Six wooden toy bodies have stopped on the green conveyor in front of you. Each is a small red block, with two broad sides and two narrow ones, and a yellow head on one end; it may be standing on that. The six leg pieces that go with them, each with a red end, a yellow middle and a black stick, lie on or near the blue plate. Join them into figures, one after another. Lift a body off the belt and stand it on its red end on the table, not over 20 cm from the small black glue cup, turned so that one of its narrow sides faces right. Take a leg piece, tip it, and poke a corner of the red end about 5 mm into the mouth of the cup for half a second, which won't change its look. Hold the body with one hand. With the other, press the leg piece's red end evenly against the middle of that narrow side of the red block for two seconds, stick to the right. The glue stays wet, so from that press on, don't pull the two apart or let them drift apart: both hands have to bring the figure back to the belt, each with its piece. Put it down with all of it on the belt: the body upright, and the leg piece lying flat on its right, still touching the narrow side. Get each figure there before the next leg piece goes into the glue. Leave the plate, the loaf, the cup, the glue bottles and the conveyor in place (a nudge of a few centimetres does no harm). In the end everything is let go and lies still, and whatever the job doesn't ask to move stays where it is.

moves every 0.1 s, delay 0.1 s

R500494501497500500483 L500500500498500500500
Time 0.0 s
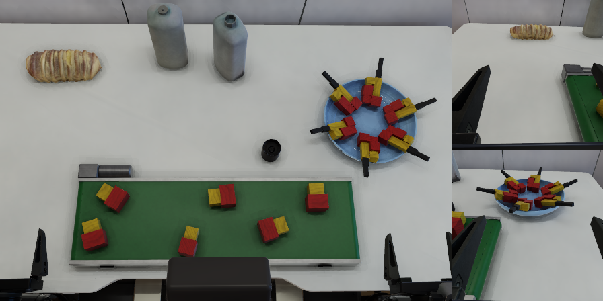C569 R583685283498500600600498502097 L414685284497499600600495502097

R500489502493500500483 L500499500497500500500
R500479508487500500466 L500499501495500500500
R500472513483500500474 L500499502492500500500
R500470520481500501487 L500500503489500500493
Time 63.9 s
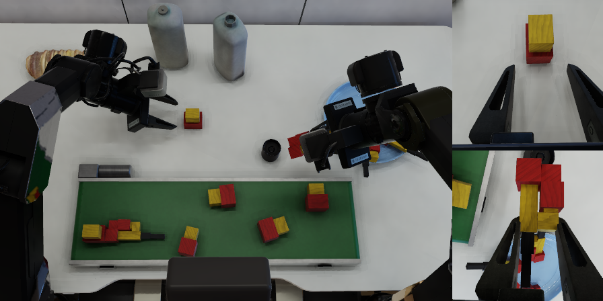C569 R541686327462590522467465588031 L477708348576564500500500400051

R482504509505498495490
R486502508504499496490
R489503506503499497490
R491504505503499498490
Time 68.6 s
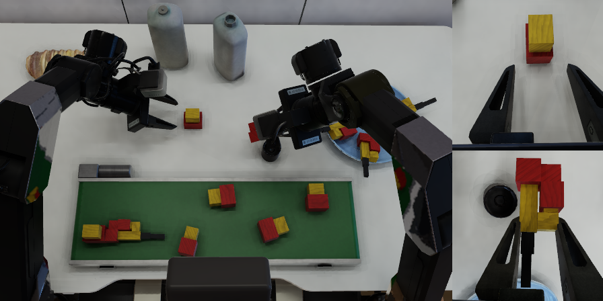C569 R524699338454587515475470592031 L477708348576564500500500400051

R480520517487507514490
R480520517488506514490
R481519516489506513490
R488513510493504508490
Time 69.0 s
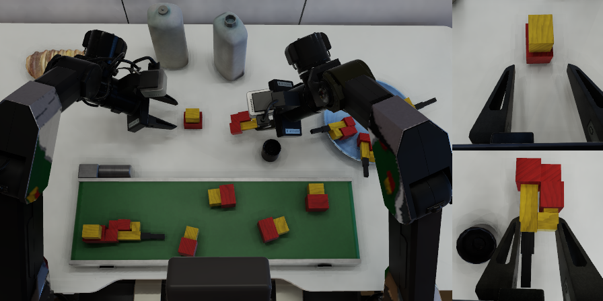C569 R516706344438578505489484598031 L477708348576564500500500400051

R490510508495503507490
R489507508495503508490
R490508508495503507490
R492509507495502506490
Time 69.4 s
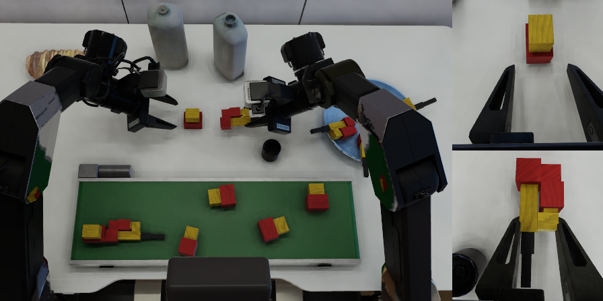C569 R512710347431573502494491599031 L477708348576564500500500400051

R494505505496502505490
R495504505497502504490
R494504504497501504490
R494503505498501504490
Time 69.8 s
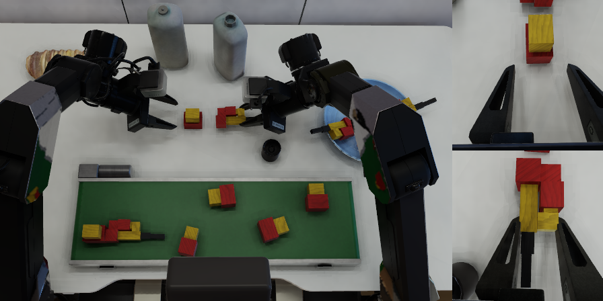C569 R510712348427568500496496600031 L477708348576564500500500400051

R494504505498502504490
R496503504498501503490
R498502501
hold
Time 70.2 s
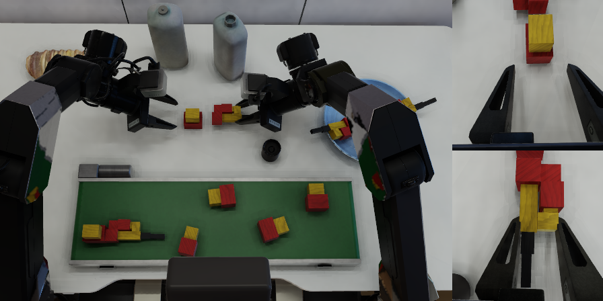C569 R509713350425566500498498600031 L477708348576564500500500400051

hold
hold
hold
R496502499 L505504500
R493504498 L510507500
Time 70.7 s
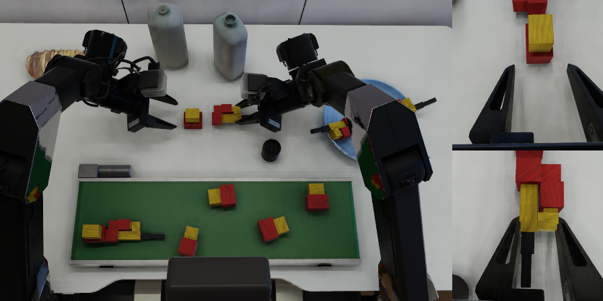C569 R509713350425566500498499600031 L477708349577564501501500400051

R491506497500501500490 L514510499
R490508495 L517513498
R493505495 L516514498
R496502497 L514515498
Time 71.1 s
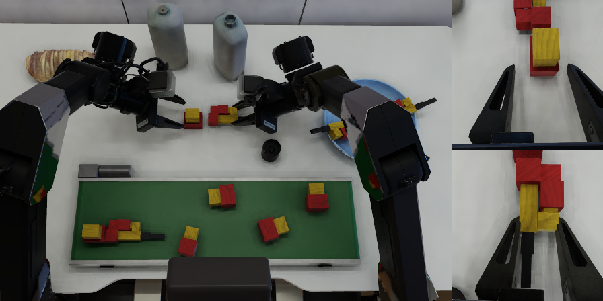C569 R506715350424565500500499600031 L483710349577564501501501400051

R498501499 L508511498
R498501499 L506510498
R498501499 L507509499
R499501499 L506507499
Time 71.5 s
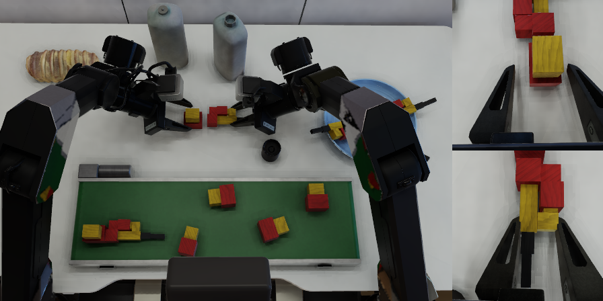C569 R506715350424565501500499600031 L485713349577564501501501400051

L505507498
L504506499
L503505499
L502504499
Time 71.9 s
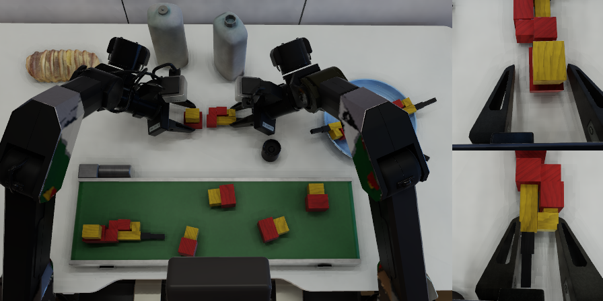C569 R506715349424565500499499600031 L486714349577564501500501400051

L501504499499500501460
L501504499499500501460
L502503499499500501463
L502503499499500501473
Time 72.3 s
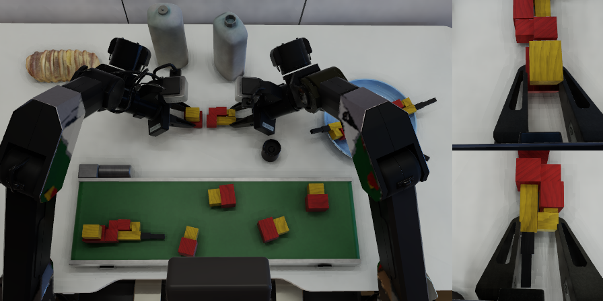C569 R506715349424565500499499600031 L486714349577564501501501400027

L501503499499500501473
L500503499499500500473
R498500500 L500502499
R496500500 L500502499
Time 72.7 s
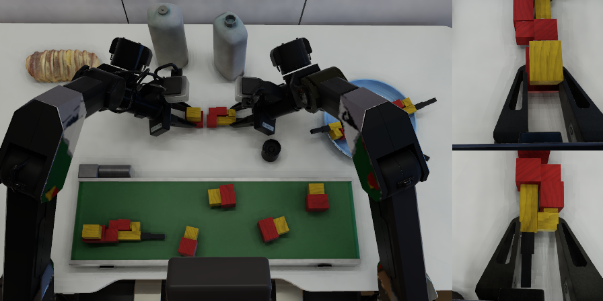C569 R506715349424565500499499600031 L487714349577564501500501400027

R494499500 L499502500
R494500500 L499502499
R495499501
R496499501
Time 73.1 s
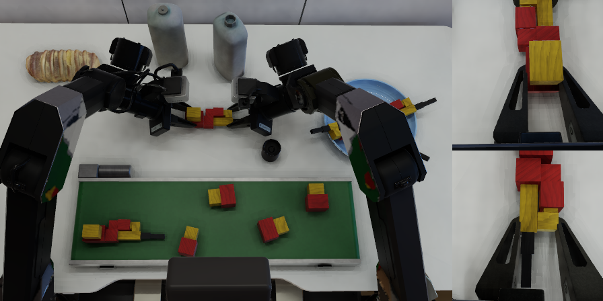C569 R504716349425566500500499600031 L487714349577564501500501400028

R496499500
R496499500
R496499500
R496499500
R496499500
R497499500
R497499500
R497499500
R497499500
R497499500
R497499500
R497499500
R497499500
R498499500
R498499500
R497499500
R498499500
R498499500
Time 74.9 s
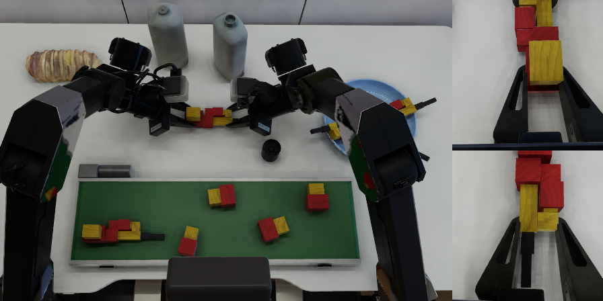C569 R504716349425566501500499600031 L487714349577564501501501400028

R498499500
R498499500
R498499500
R498499500
R498499500
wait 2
L501502499
L501502499
hold
R498495500 L501498499
R498492500 L501494499
R499485500 L501486499
R500478500 L502479499
R497471497 L499471496
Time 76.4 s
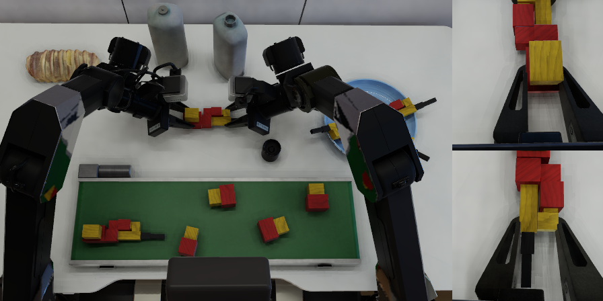C569 R503713349425567500499500600031 L486713348575566499501497400028

R493468493 L495466494503501499490
R485476484 L487469486504501498490
R478484477 L480476480504500498490
R474491472 L477481475503500498490
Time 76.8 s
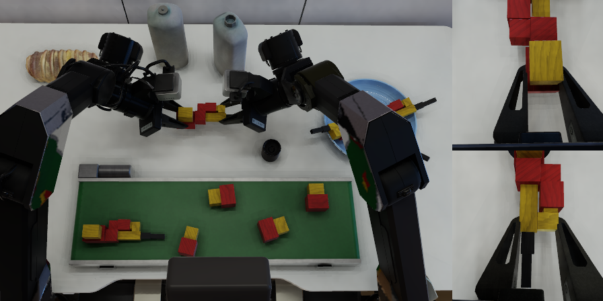C569 R498705344425566501501499600031 L480707343575567499501497400028

R475494471 L477482475503500497490
R475493472 L478483475503500497490
R475493472 L477483475504500497490
R475493472 L478483476504500497490
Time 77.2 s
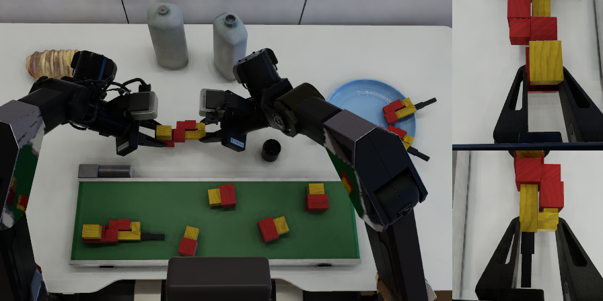C569 R488704334425566501501500600031 L471706332574567498501496400028

R475494472 L478484476504500497490
R475494472 L477485475503501497490
R474494472 L477485475503500497490
R474494473 L477485476503499497490
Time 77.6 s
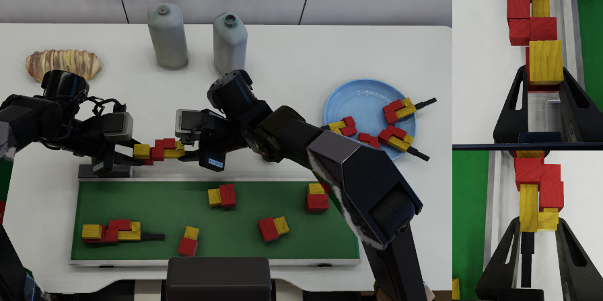C569 R478703324425566501501500600031 L461704322575567498501496400028

R475495473 L478485476504500497490
R476495474 L479486477503500497490
R477496475 L480487478503499497490
R478496477 L481487481503499497490
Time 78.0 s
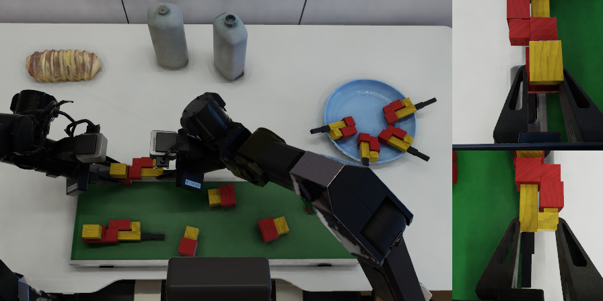C569 R469701314425566501501499600031 L451703312575567498500497400028

R480496479 L483488482503499497490
R488496488 L491490491503499497490
R489500490 L492493493503498497490
R489502490 L492496492503499498490
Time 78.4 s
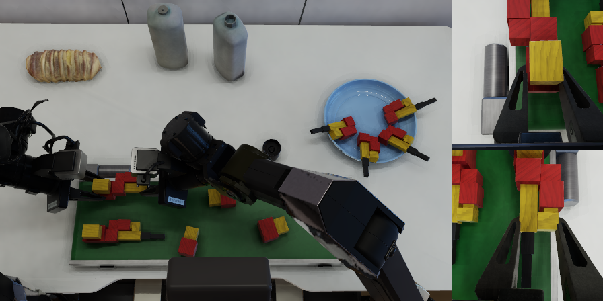C569 R464700308425566501500499600031 L446702306575566498500497400028

R490503490 L493496494502499498490
R494506494 L497499498503499498490
R496508497 L499502499503499498490
R497510496 L500503500503500498490
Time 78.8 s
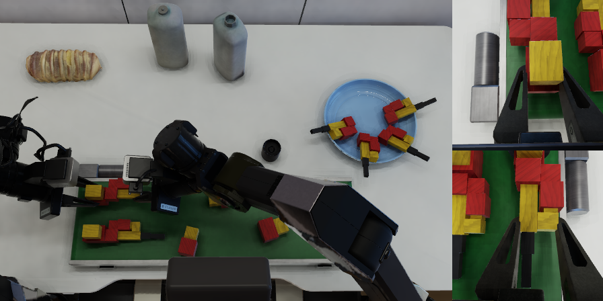C569 R461703305424566501500499600031 L443704304575566499501497400028

R498506497 L501500501502500498490
R499506499 L502499502502500497490
R500508499 L503501503503500497490
R500509500 L503502503502499498490
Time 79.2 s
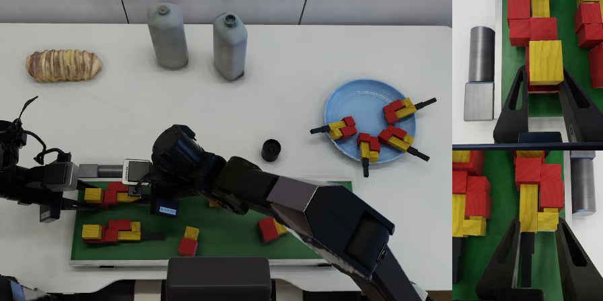C569 R460704305424565501500498600031 L443705303576566499501498400028

R500511500 L503503503
R500512500 L503505503
R500511500 L503505503
R500510500 L503505503
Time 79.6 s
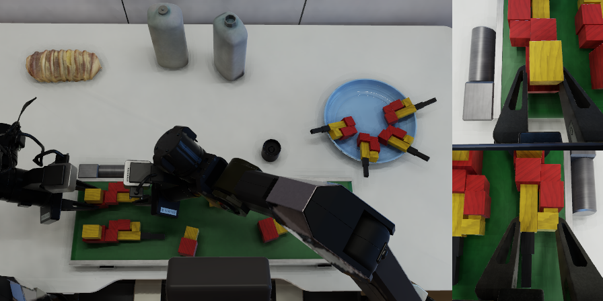C569 R460705305424564501500498600031 L443705303576565501502499400028

R500510500 L503504503
R500510500 L503504503
R500510500 L503504503
R499509500 L503504503
R500509500 L503504503
R500509500 L503504503
R499509500 L503504503
R500510500 L502504503
R500511500 L502503503
R500511500 L502503502
R500512500 L501502502
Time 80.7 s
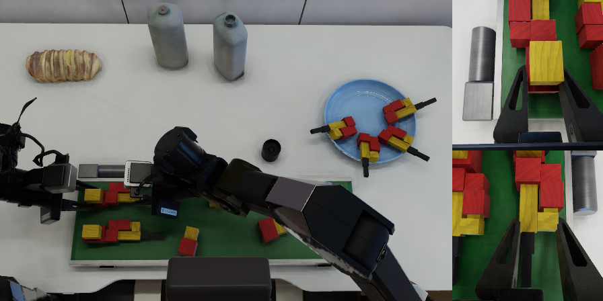C569 R460705305423564501500498600031 L443705303576565501502499400028

R500512500 L501502502
R500512500 L501502502
R500511500 L501502502
R500510500 L501502501
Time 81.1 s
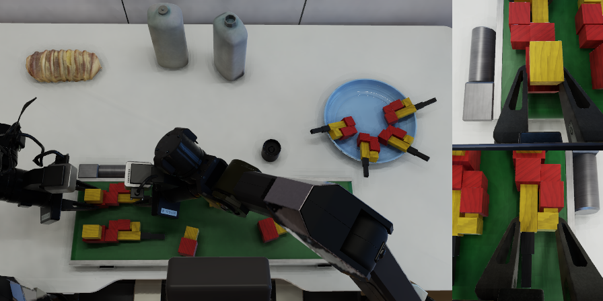C569 R460706305424564501500498600031 L443705303576565501502499400028

R500509500 L501502501
R500508500 L501502502
R500508499 L501502502
R500508500 L501502501
R500508500 L501502501
R500508500 L501502502
R500507500 L501502502
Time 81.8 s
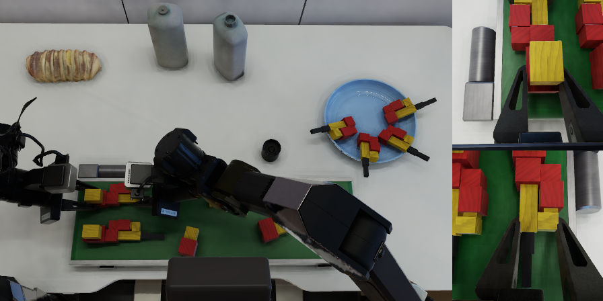C569 R460707305424565501500498600031 L443705303576564501502499400028

R500506499 L501502501
R500506500 L501502501
R500506500 L500502501
R500507500 L499502500
R500507500 L500502501
R500507500
R500507500499500499514 L500502501501501500515
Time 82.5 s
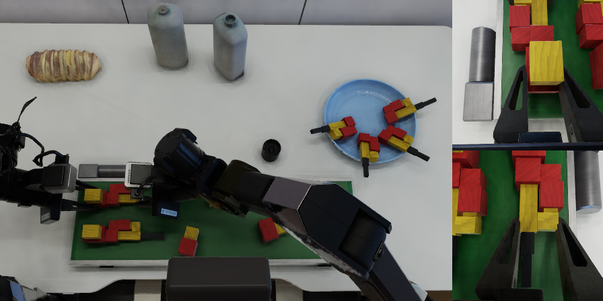C569 R460707305424565501500498600031 L443705303577564501502499400028

R500507500499500499513 L500502501501501500515
R501507500499499499511 L500501501500500500512
R504503502 L500498502
R504501503 L500498502
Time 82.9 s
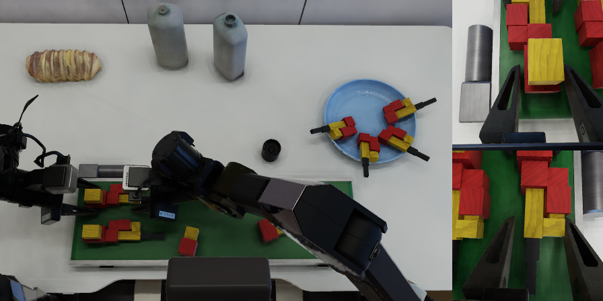C569 R459708304423564499498499600044 L443706303576565500501498400041

R503501502 L500498501
R502501502
R507497502 L498498501
R511492501 L497497501
